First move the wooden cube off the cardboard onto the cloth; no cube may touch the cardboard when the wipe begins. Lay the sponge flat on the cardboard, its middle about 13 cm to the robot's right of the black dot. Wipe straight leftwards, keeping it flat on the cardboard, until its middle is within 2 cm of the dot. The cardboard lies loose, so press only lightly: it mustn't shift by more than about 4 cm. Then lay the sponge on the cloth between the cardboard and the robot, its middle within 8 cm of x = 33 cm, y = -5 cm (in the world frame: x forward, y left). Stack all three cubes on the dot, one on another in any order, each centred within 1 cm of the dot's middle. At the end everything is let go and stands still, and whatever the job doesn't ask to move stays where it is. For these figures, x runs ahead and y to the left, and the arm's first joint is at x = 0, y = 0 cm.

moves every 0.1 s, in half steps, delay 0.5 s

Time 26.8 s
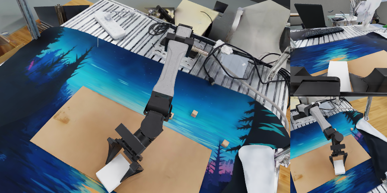C552 R489664297432539438432499574070

hold
hold
hold
hold
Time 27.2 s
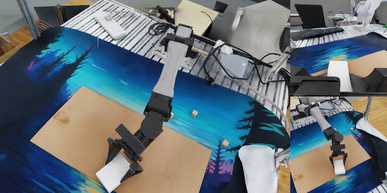C552 R489665297432538438432500574070

hold
hold
R502500501503498499460
R502500501503498499460
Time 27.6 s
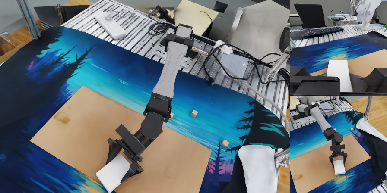C552 R489666298432538438432500574070

R502500501503498499460
R502500501503498499460
R500500500503500499460
R500500500503500499460
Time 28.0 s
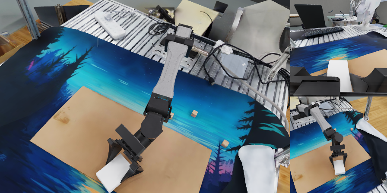C552 R489666297432538438432500574065

R498476499500498500490
R499452494496498502490
R492416512492492504490
R486378529488486507490
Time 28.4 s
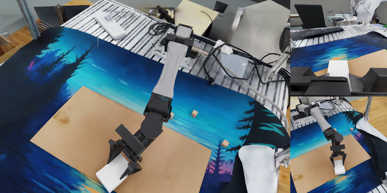C552 R489666297432538438432500574057

R477376564488480507490
R463378586485476509490
R450402599482474510490
R449428600481470511490
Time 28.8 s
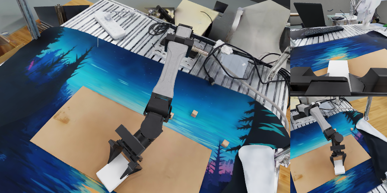C552 R490667298432540438432499573056

R460458593483468511490
R473478588485466512490
R486492558486470510490
R492500533486474510490
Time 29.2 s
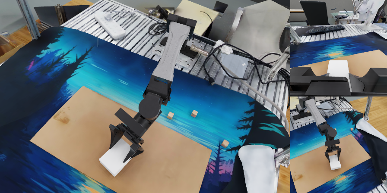C552 R490660311439543433426499567056

R494486501483482511490
R496486495486488510490
R498494492490492508490
R498504496494494506490
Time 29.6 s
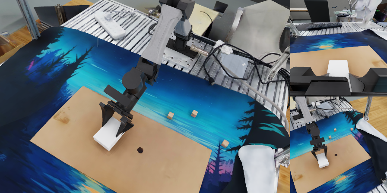C552 R483664332448545428419500559056

R497506498497496505490
R496506502
R496502502
R496502502
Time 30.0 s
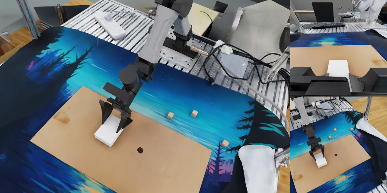C552 R483666334453541422415500552056

R496502502
R496502502
R495502504
R495500504
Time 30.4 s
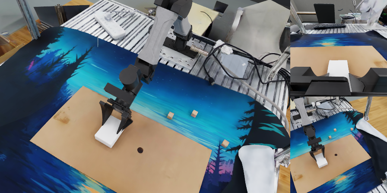C552 R483666334454540421414500551056

R496500502
R496500502
hold
hold
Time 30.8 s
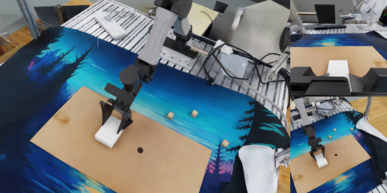C552 R483666334454539420413500550056

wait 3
R515500491
R531500482
R550500471
R566500462
R580502454
R580502454
R576504457499504494490
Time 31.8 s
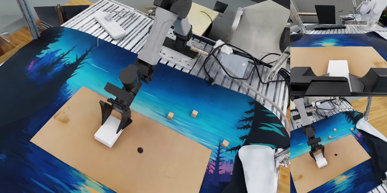C552 R483666334454538420413499550056

R571504461499504494490
R568502458499506494490
R570498455499504494490
R565500459499504494490
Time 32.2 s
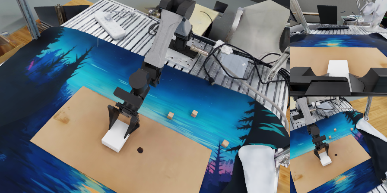C552 R491666329454538420413497549056

R557502468502502494490
R534504481502504494490
R517504489503504495490
R509502494502504497490
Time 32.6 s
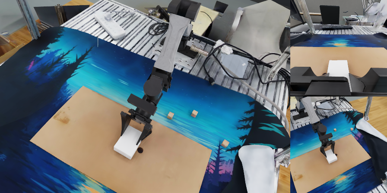C552 R501666323453537420413498549056

R506498494
R506498494
R509498494
R508498496
